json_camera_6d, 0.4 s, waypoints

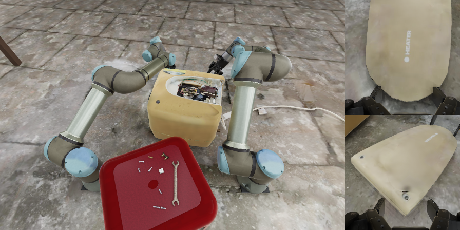R 284 -295 1273, -55 62 56, -25 -76 59, 70. L 8 -312 1347, 43 69 58, -42 72 -55, 80. Camera 888, -1 -61 -79
{"right": {"position": [0.284, -0.295, 1.273], "rotation": [-0.798, -0.186, -0.574, -0.249, -0.765, 0.594], "gripper": 0.070}, "left": {"position": [0.008, -0.312, 1.347], "rotation": [0.801, 0.002, -0.598, -0.415, 0.722, -0.553], "gripper": 0.080}}

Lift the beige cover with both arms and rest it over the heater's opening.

{"right": {"position": [0.280, -0.281, 1.286], "rotation": [-0.796, -0.180, -0.578, -0.258, -0.763, 0.592], "gripper": 0.070}, "left": {"position": [0.008, -0.312, 1.346], "rotation": [0.801, 0.002, -0.599, -0.415, 0.723, -0.553], "gripper": 0.080}}
